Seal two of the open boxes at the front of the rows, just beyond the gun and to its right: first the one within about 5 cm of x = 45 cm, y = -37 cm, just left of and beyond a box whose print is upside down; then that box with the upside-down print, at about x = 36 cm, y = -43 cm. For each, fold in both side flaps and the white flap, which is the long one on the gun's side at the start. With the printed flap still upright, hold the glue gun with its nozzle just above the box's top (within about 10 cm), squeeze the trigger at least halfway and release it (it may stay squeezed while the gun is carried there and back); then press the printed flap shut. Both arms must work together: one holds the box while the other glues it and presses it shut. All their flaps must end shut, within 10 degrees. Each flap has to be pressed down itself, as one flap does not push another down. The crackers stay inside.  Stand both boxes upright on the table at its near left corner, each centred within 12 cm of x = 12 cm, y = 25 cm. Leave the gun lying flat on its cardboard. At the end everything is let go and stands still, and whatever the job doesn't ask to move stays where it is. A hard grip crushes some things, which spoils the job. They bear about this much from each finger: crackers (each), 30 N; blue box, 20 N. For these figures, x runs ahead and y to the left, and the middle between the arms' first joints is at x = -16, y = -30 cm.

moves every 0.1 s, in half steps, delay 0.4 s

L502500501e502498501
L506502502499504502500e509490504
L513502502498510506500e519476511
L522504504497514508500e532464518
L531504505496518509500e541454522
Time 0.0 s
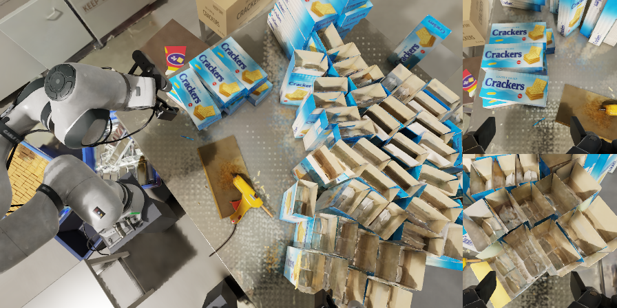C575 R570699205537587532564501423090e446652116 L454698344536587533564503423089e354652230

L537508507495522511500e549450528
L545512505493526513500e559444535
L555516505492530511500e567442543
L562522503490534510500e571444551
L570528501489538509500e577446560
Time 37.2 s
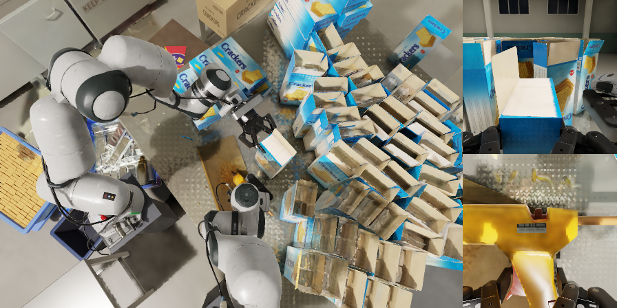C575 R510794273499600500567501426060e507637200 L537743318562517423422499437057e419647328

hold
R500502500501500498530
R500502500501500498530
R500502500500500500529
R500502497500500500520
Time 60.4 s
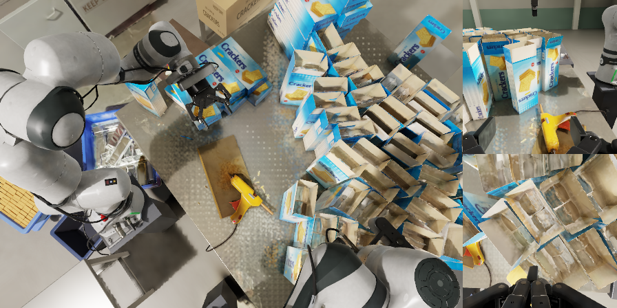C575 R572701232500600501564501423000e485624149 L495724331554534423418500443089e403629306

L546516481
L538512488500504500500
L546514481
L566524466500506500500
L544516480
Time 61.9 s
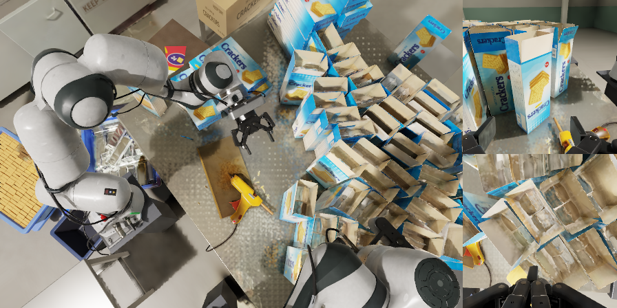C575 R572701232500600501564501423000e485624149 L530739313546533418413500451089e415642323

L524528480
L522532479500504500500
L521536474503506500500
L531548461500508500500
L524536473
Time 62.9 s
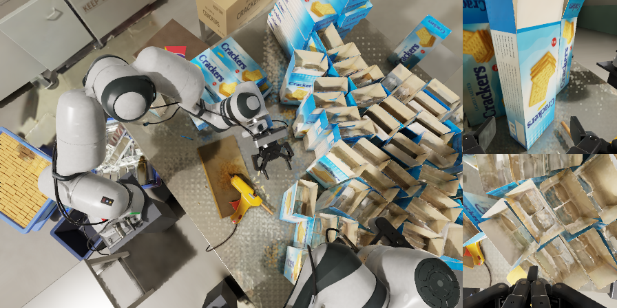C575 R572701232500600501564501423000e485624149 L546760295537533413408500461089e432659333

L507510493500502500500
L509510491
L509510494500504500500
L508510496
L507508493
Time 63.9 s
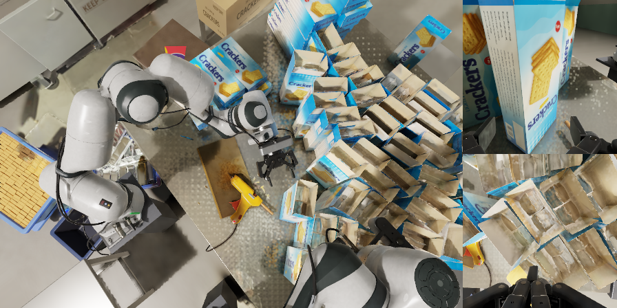C575 R572701232500600501564501423000e485624149 L550767289533533412407500464089e438666334

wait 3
L512522484
L523544468498500499500
L525544469
L524540473497500498500
L525538476
L519534477
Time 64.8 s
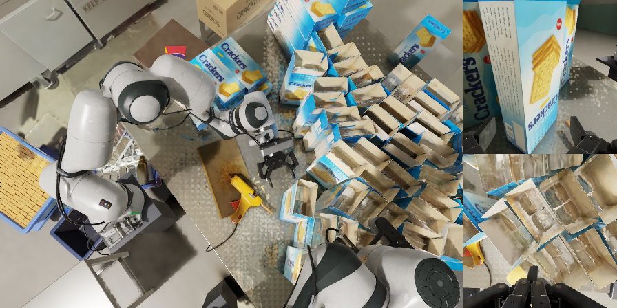C575 R572701232500600501564501423000e485624149 L551769287533533412406500465089e439668334

L520528472
L521514474
L525518466
L526522460
L503508482498502499500
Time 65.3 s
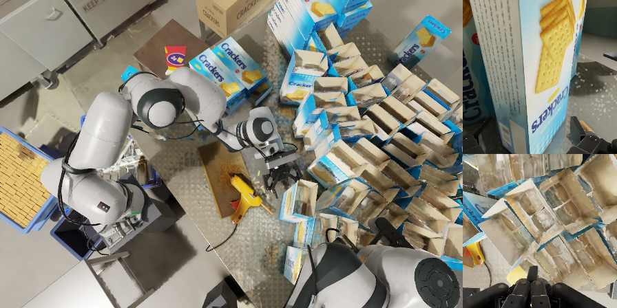C575 R572701232500600501564501423001e485624149 L557780278533531411406500465089e447679334

L482498504498506499500
L466496517498508499500
L465500512500508500500
L468500507502508501500
L468500507502512501500
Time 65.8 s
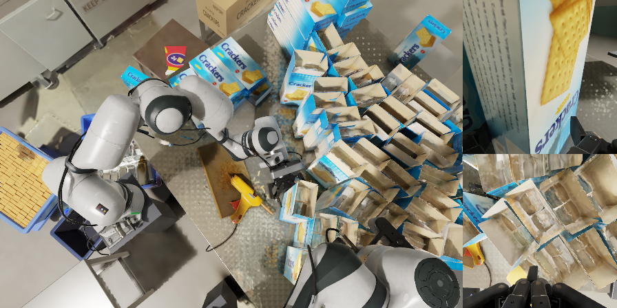C575 R572701232500600501564501423000e485624149 L560783271532531410406500466089e450682332

L478500506500508500500
L483500507500506500500
L484502506500508500500
L480500508500510500500
L488500506
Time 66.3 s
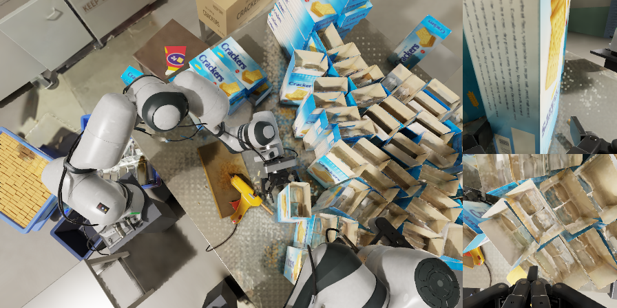C575 R572701232500600501564501423000e485624149 L553783274525530408403500474089e448680333

L490502503500504500500
L487502501500504500500
L485502504500506500500
L484500506500506500500
L489500505
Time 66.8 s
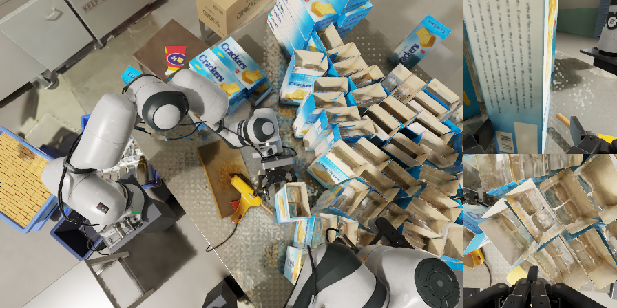C575 R572701232500600501564501423000e485624149 L549783276519530407402500480089e448681334

L493500503
hold
hold
hold
L507480500
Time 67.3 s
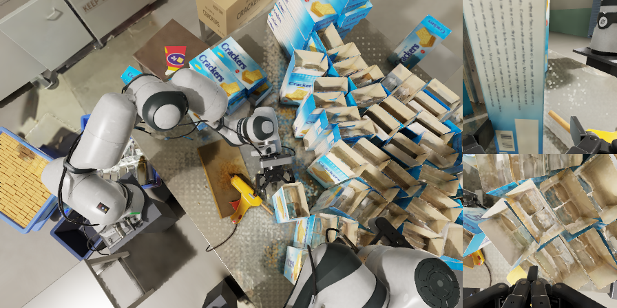C575 R572701232500600501564501423000e485624149 L546783276516530406401500483089e448681334

L516458502498502499500
L520432502496502499500
L516426502491502499500
L508412496488500496500
L503398492485498497500
L500396493487498498500
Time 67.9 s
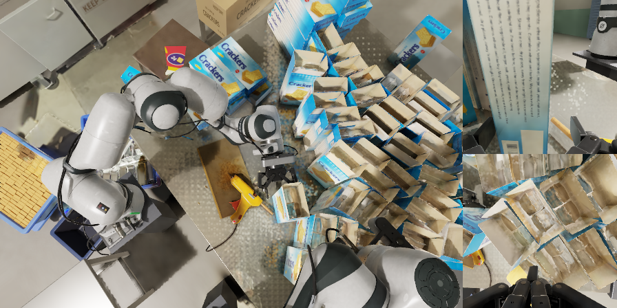C575 R572701232500600501564501423000e485624149 L549775277515529405401500485089e446677333

L500402493490500497500
L501424491494500498500
L503440490
L502470494
L501490498
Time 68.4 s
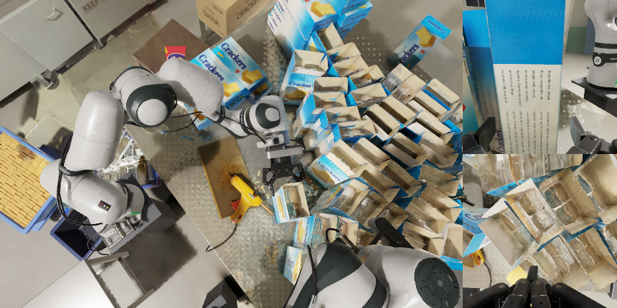C575 R572701232500600501564501423000e485624149 L550750275515518403401501485089e442669333

hold
hold
hold
hold
L503498500500498500468
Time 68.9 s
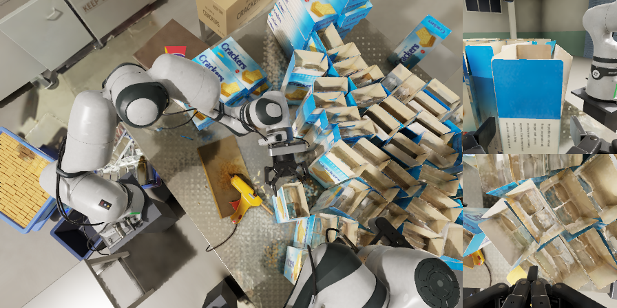C575 R572701232500600501564501423000e485624149 L550743274515517403401501485089e440664331

L502500501500498500468
L500500500500500500470
L498500499500500500481
L500500500500500500492
hold
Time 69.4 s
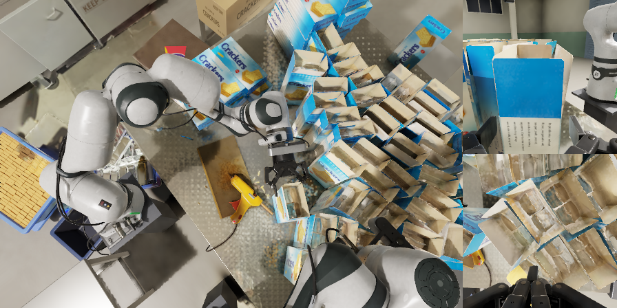C575 R572701232500600501564501423000e485624149 L550743274516517403401501484081e440665331

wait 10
L500500500500500500506
L500500500500500500506
hold
hold
hold
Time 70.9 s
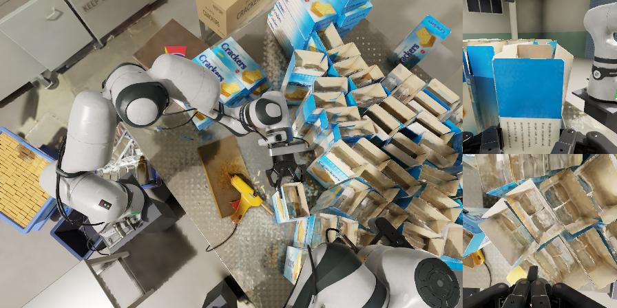C575 R572701232500600501564501423000e485624149 L550743274516517403401501484058e440665331

hold
L500500500500500500493
L500500500500500500493
L500500500500500500495
hold
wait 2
